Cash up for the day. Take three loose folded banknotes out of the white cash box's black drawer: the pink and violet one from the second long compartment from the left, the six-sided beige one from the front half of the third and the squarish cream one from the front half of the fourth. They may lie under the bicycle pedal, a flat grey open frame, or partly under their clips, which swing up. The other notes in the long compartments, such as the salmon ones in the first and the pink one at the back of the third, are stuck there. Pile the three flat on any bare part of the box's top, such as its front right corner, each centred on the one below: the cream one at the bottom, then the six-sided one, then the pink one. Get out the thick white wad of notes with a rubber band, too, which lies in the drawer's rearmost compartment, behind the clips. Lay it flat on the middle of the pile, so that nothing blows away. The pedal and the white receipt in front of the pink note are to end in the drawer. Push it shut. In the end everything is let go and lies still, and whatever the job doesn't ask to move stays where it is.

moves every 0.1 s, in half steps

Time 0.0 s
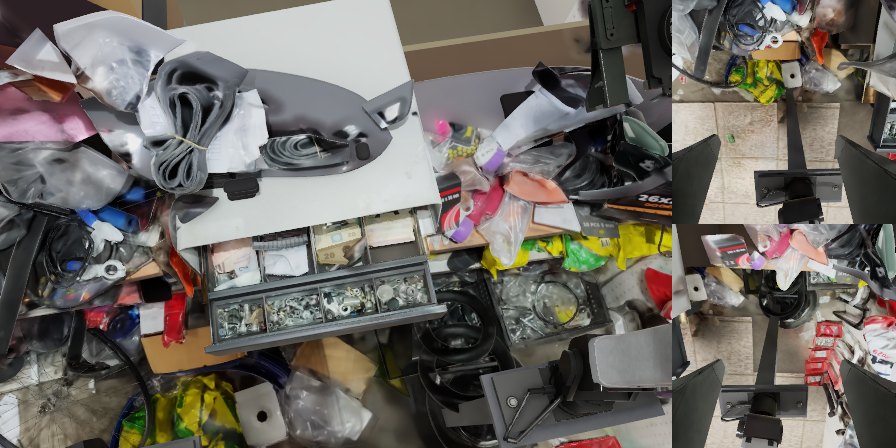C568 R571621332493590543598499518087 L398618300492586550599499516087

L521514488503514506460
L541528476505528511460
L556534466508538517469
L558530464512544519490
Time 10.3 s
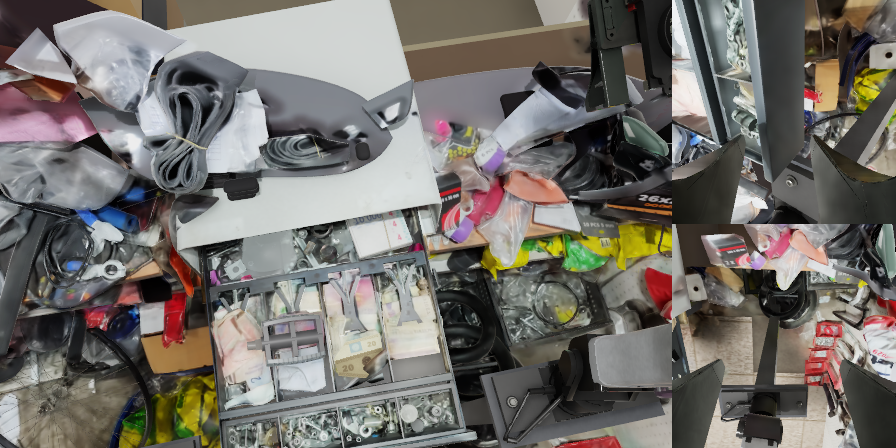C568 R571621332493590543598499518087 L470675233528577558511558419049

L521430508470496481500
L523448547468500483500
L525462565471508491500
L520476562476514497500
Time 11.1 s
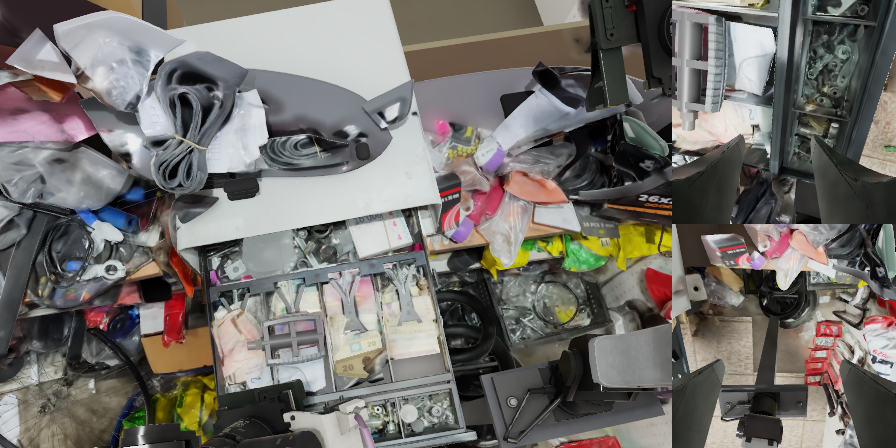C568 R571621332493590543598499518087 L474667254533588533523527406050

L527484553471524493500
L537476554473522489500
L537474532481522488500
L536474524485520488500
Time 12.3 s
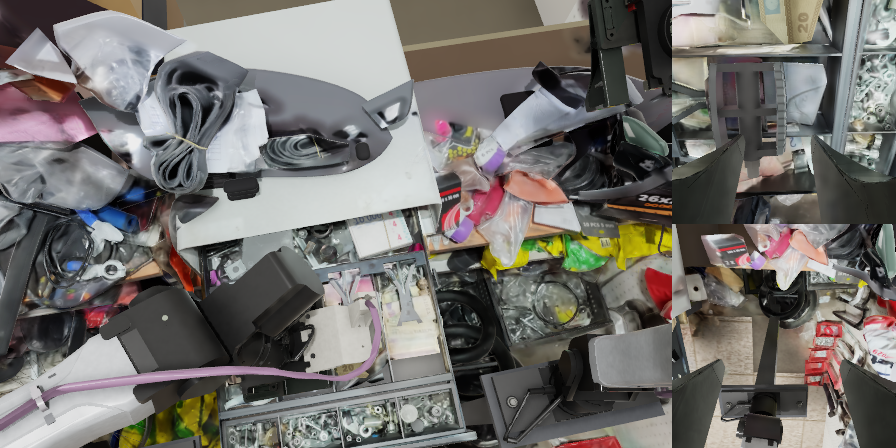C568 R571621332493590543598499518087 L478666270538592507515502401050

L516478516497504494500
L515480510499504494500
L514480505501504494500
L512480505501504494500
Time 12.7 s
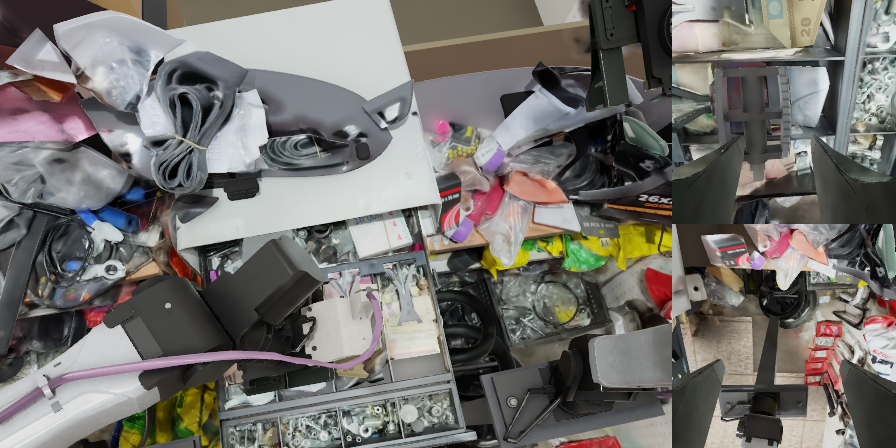C568 R571621332493590543598499518087 L479666271539592505514500401050

L512480505
L512480505
L510484505
L504492502
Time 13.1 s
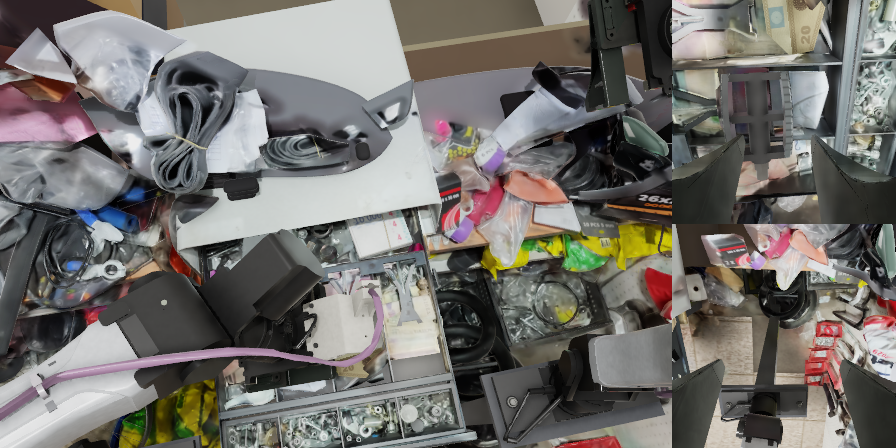C568 R571621332493590543598499518087 L480664271541591505512500401050

hold
hold
hold
L499506514506498503528
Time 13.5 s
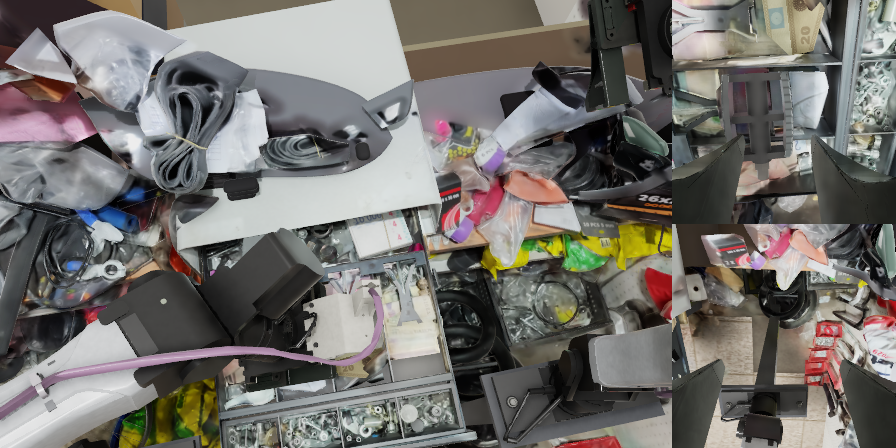C568 R571621332493590543598499518087 L480664272541591505512500401056

L497512524510498503528
L495514526510498503515
L494520523510498503500
L492526515508498505500
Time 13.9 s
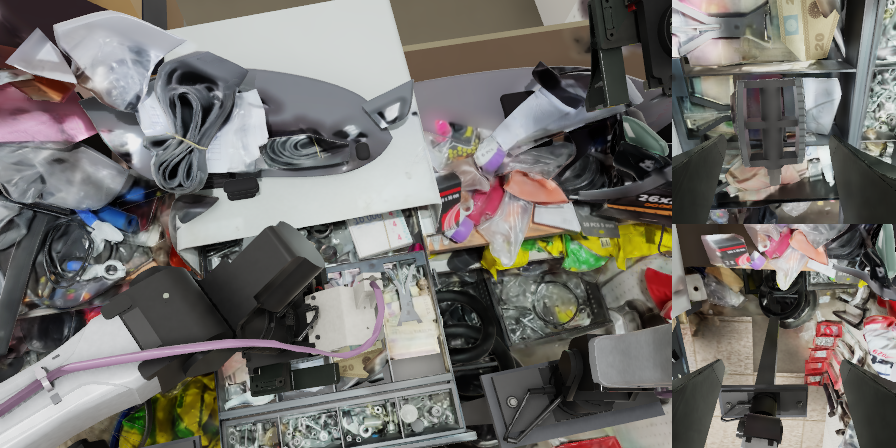C568 R571621332493590543598499518087 L481664275543590508512503401077

L489532509505498507500
L486540503501498508500
L484540502501498508500
L484540502501498508500
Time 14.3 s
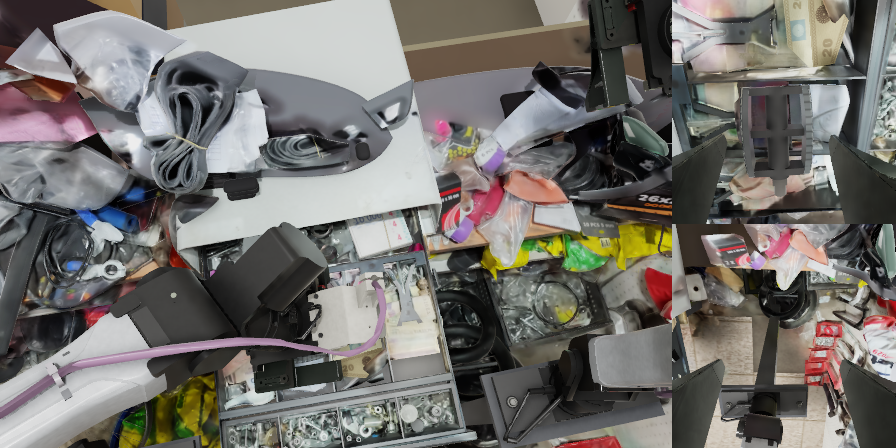C568 R571621332493590543598499518087 L482667276543590509512504401077

L484536502501498508500
L484530500501498508500
L484526500501498508500
L486522499501498506500
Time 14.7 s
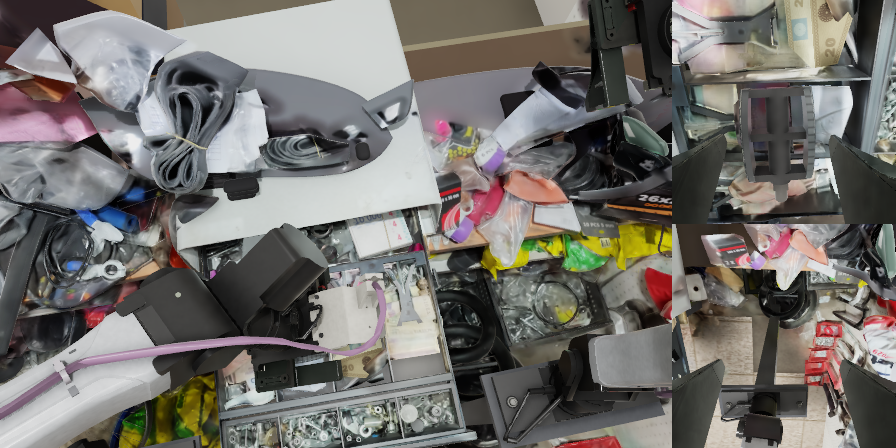C568 R571621332493590543598499518087 L482668276542590509512504401077

L486522499501498506500
L486522499501498506500
L484522498501498506500
L488516499501498506500
L494508501
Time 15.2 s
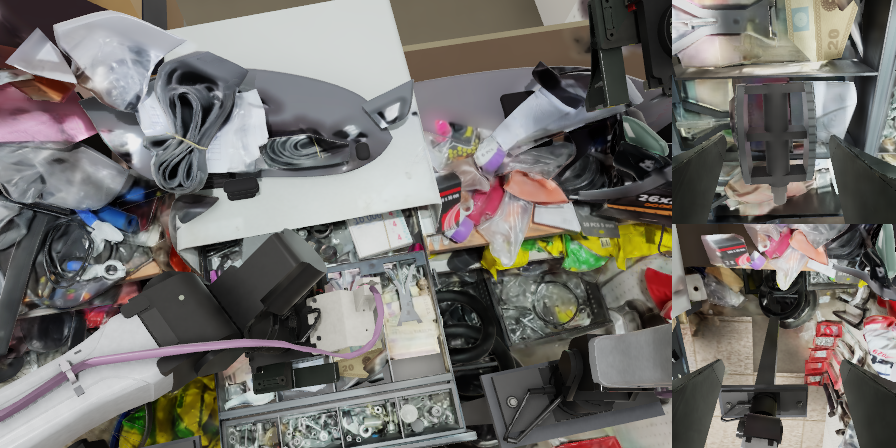C568 R571621332493590543598499518087 L480670276540591509513505401077

L498502502
hold
hold
hold
hold
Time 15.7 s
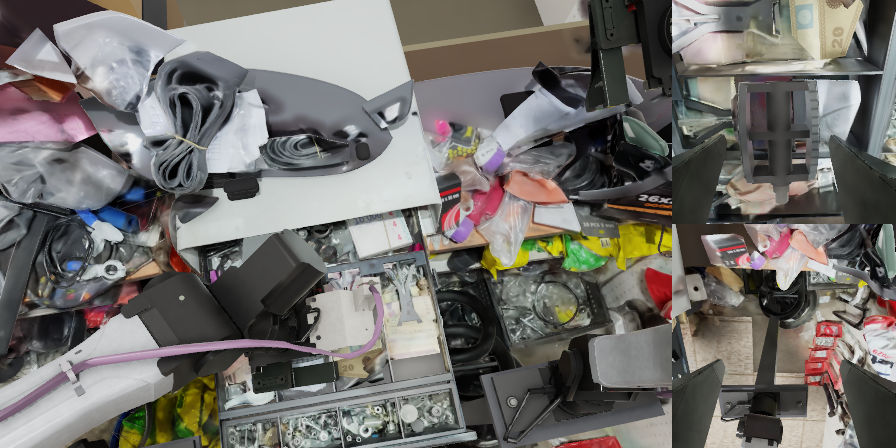C568 R571621332493590543598499518087 L480671276539591510513506401077

R500500500500500500481 L500500498500500500462
R500500500500500500481 L500500500500500500462
R500500500500500500489 L500500500500500500479
L500500500500500500479
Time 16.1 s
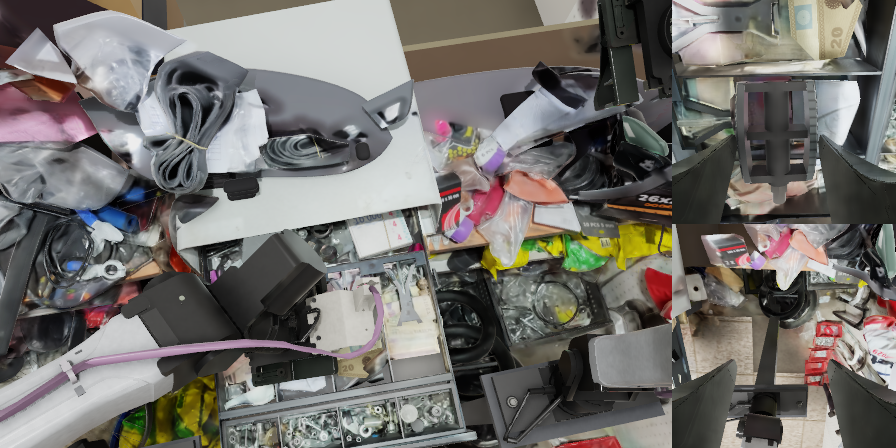C568 R571621332493590543598499518068 L480671276539591510513505401062

L500500500500500500479
hold
L498476498
L498452496
L498436498500494496490
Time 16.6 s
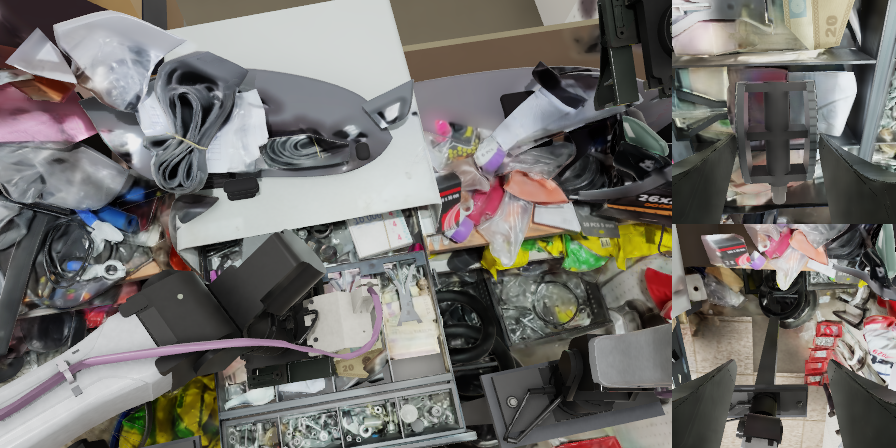C568 R571621332493590543598499518068 L478670275536593508513503401062

L506426505503490492490
L509432509507476487490
L505444511510464483490
R494502495498494498500 L497458508510452485490
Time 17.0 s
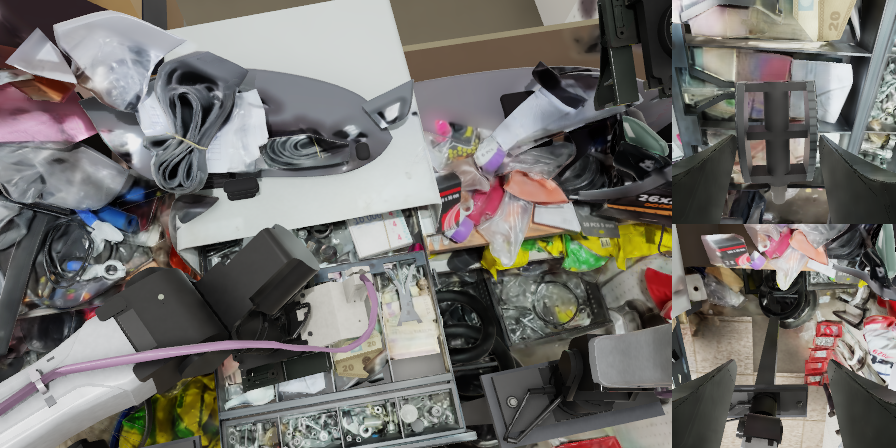C568 R571621332493590543598499518068 L477664275537592513524504403062

R491506491498488496500 L491470505508448485490
R480512482497476494500 L484484500505444488490
R469518473493466489500 L482490498503444490490
R463516466495458487500 L486488501503442490490
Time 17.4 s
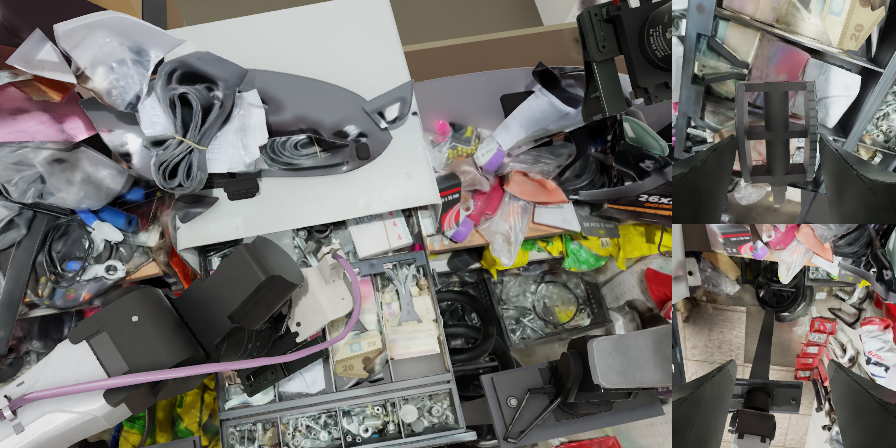C568 R568624331491592538596498529068 L474663275535590524548505412062

R464512460495454485500 L486488501505442488490
R466512458495452485500 L486488503505442488490
R466512460495452485500 L484486502507442489490
R468514460496452483500 L484486502507442489490
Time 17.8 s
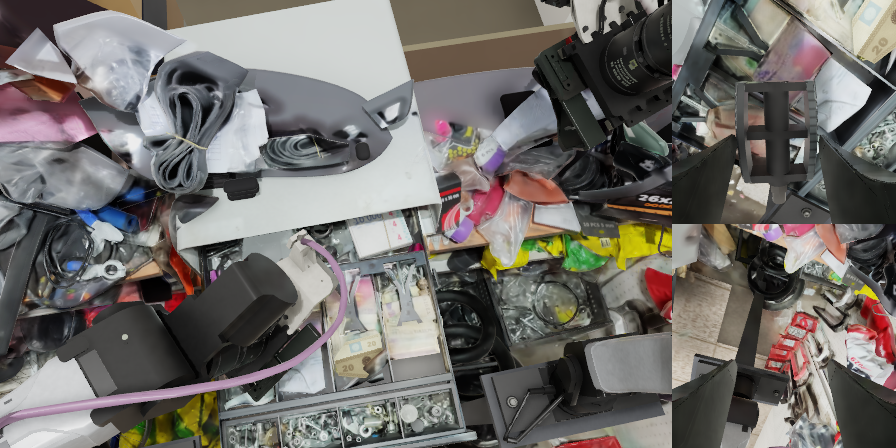C568 R561627325487594531585494552068 L471664274529589534569505428062

R468516460498452484500 L484488502507440489490
R470516461498452484500 L483488504507440489490
R472514461498452484500 L481488504507440489490
R472514461496454483500 L477490504507440489490
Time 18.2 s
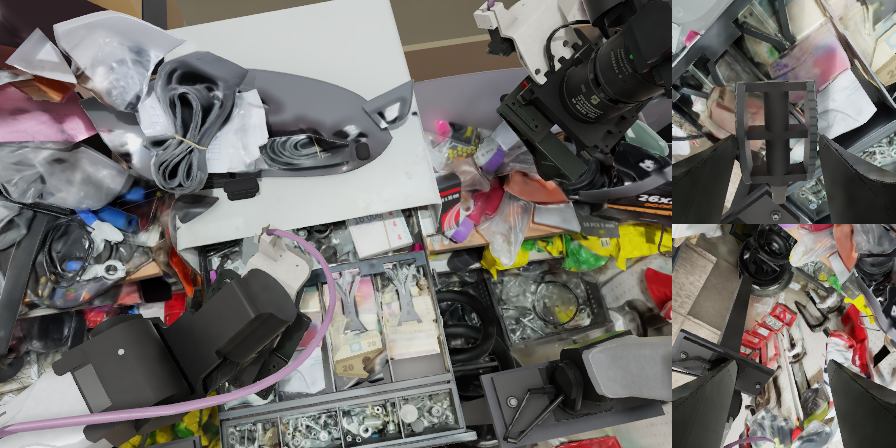C568 R554631319486596524568491573068 L469664274521588543587503450062

R472516463495454485500 L477490504507440489490
R474516463495454485500 L477490504507440489490
R474516463495454485500 L477490504509440489490
R474514463495452485500 L477488504509440489490
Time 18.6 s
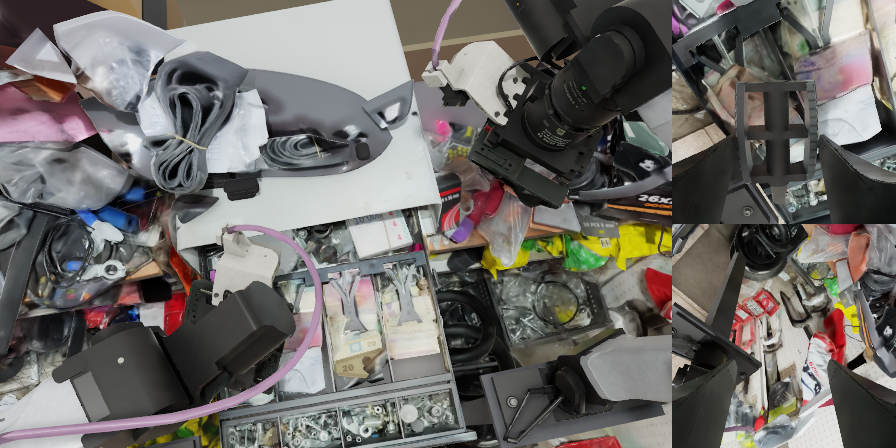C568 R549634315488598517550491586068 L466665274512587547596502472062

R472516463497452486500 L477488504509440489490
R472516465497452486500 L479490506511440489490
R474518465496454483500 L481490506511442489490
R476516465496454483500 L485506508511450491490
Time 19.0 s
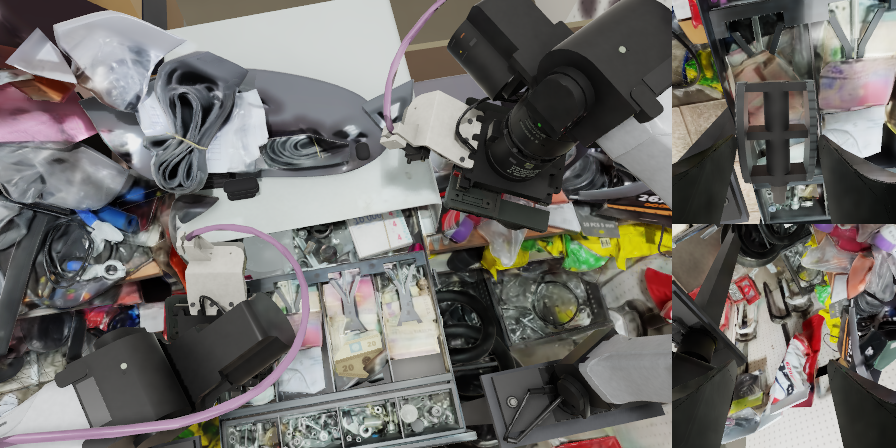C568 R542637308490599511523491597068 L463666273500586551600499503062

R477518469495458485500 L491518509509462493490
R484516480495468487500 L493518509508474497490
R490514485497476490500 L499516510508484497490
R493512487497480490500 L501514510508490497490
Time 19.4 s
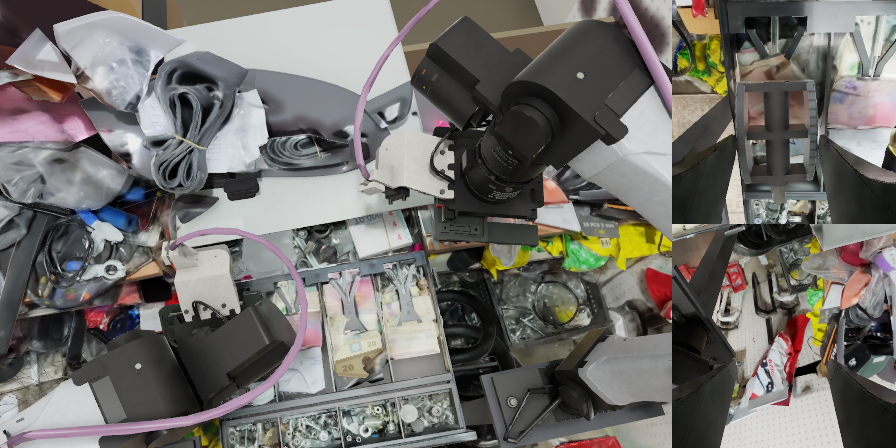C568 R538639305493599508507492599068 L462669274495586551599497514062

R493510487497482492500 L499518506506494499490
R495510489497484492500 L497514506504496500490
R497510490499486492500 L499514506504496500490
R497510490499486492500 L499518506
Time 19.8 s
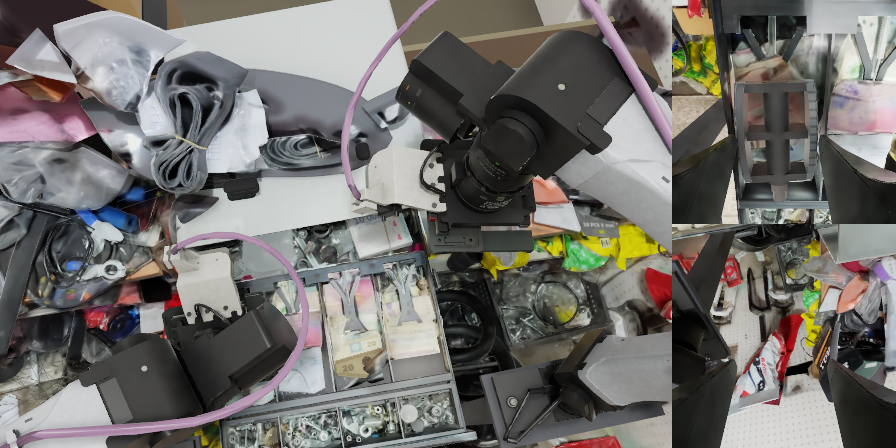C568 R536640304494600507498493600068 L462672274496585552599495515062

R497510490499488494500 L497522506
R499508492499490494500 L495520506
R501506494499492494500 L495516506502496504490
R502506496499494494500 L496510504
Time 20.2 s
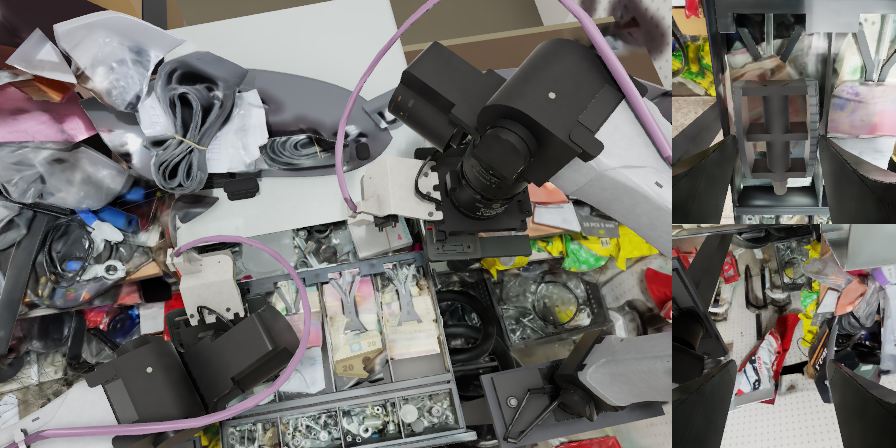C568 R536640303495600506495494600068 L462673274496585553599495515061

R502506498498496496500 L496508504
R504504498 L495508506
R504504498 L495508506
R502504498 L495506506
